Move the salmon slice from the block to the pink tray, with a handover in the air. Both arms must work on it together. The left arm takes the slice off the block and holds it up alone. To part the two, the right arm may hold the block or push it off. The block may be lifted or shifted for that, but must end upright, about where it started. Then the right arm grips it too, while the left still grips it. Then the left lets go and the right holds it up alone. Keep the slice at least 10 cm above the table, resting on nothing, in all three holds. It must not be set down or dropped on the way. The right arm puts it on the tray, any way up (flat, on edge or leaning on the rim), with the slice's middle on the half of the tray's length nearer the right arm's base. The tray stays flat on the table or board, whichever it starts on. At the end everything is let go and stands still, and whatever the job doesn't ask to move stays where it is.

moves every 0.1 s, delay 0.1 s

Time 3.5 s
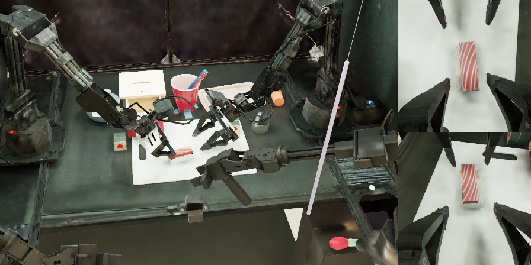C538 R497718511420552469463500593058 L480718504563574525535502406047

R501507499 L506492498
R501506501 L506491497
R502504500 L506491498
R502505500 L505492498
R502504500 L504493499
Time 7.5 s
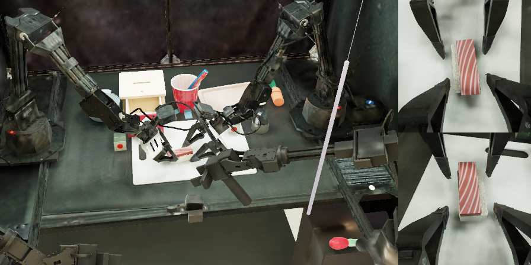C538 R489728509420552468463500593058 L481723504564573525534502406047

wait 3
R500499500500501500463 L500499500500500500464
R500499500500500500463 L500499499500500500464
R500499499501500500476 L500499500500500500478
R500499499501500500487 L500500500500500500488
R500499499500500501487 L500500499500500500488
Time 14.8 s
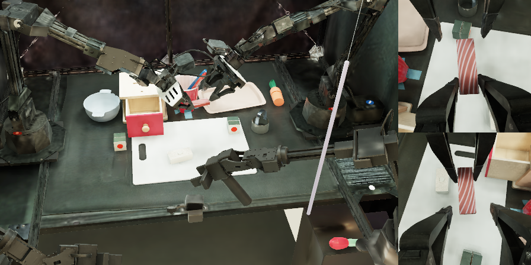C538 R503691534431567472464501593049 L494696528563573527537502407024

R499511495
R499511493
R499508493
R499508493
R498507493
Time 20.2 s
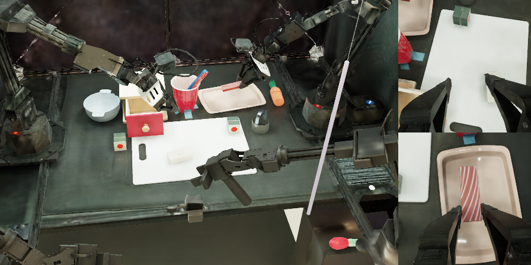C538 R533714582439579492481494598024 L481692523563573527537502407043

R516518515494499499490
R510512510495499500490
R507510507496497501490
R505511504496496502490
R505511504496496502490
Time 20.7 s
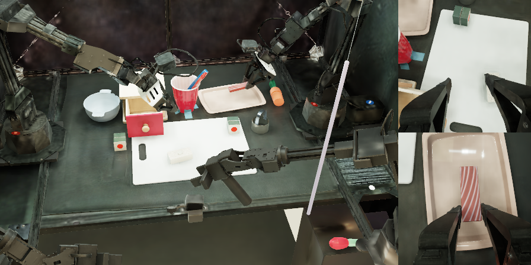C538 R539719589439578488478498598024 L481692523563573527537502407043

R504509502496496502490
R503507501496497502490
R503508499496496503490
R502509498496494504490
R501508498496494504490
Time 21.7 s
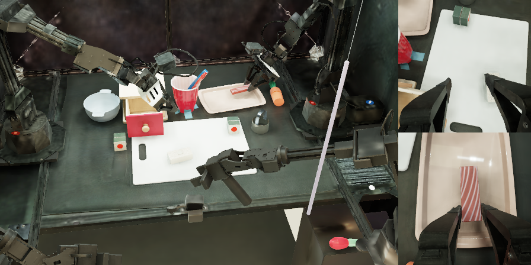C538 R541724592436574478469501595024 L481692523563573527537502407043

R500501495
R500501496
R500501496
R501502498
R500501499
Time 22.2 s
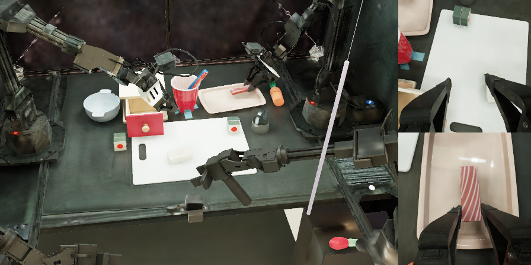C538 R541724592436573477468502595024 L481692523563573527537502407043

hold
R500500498
hold
R501501498
hold
R500507499
R500513499499500499490
R501514500
R500512500
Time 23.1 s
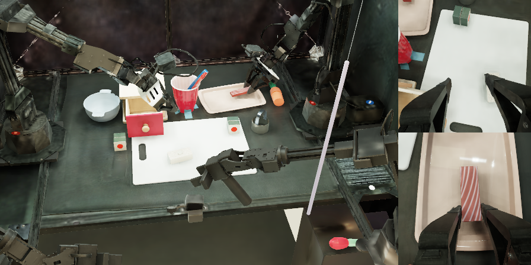C538 R541726591436573476468503595024 L481692523563573527537502407043

R500507500
R501504500
hold
hold
R500501499500499500520
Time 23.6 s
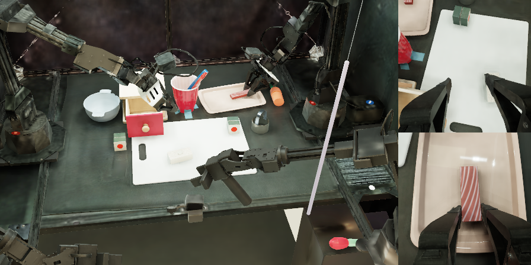C538 R541729592436573476468503595024 L481692523563573527537502407043

R500501499500499500520
R500501499500500500514
hold
hold
hold
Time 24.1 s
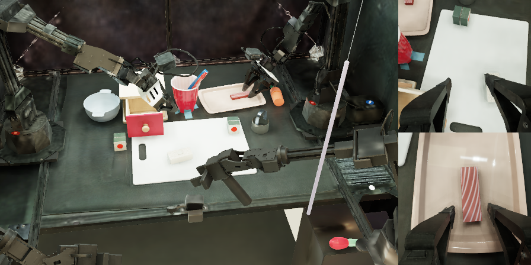C538 R541729591436573476468503595042 L481692523563573527537502407043

hold
R501492500499499500500
R502485501498499500500
R504475502
R505466507
R506464508502501500500
R506465508504501500500
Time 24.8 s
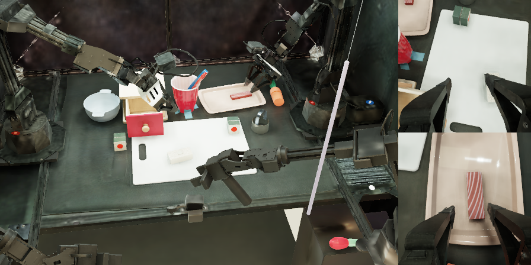C538 R542721590437573473467507594042 L481692523563573527537502407043

R504476507504500500500
R501487506
R500495505
R499496506
R499497506
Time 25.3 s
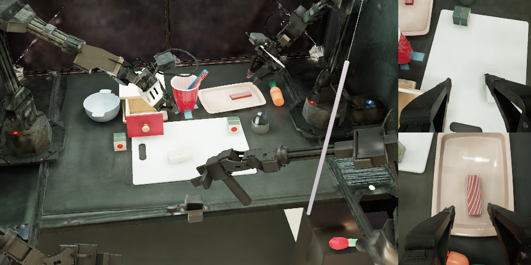C538 R544715591437574474466504594042 L481692523563573527537502407043

R499497506
R499497505
R500498503
hold
hold
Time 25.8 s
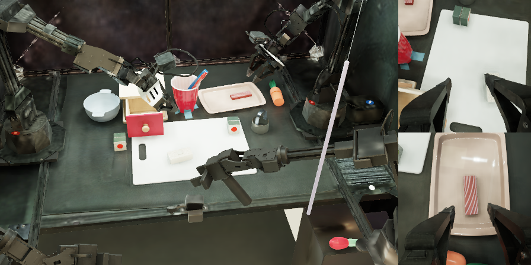C538 R544714592437574475467503594042 L481692523563573527537502407043

hold
hold
hold
hold
hold
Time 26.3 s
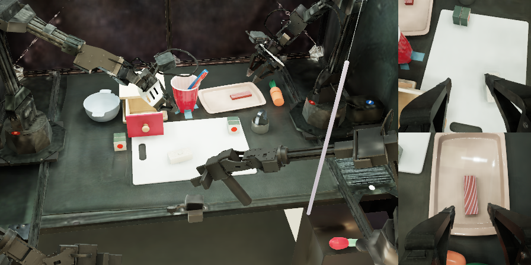C538 R544714592437574475467503594042 L481692523563573527537502407043

hold
hold
hold
hold
hold
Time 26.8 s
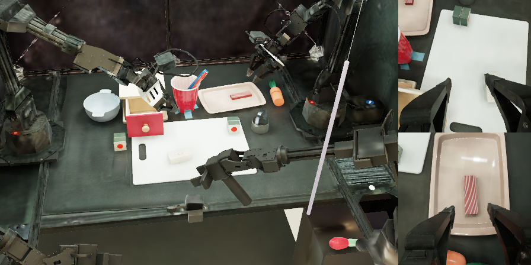C538 R544714592437574476467503594042 L481692523563573527537502407043

hold
hold
hold
hold
hold
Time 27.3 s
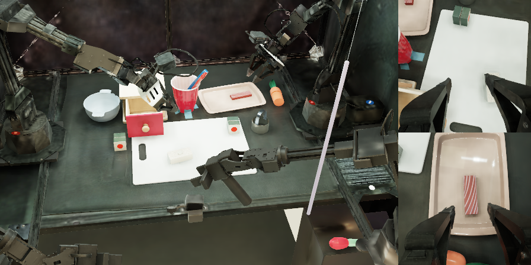C538 R544714592437574476467503594042 L481692523563573527537502407043

done
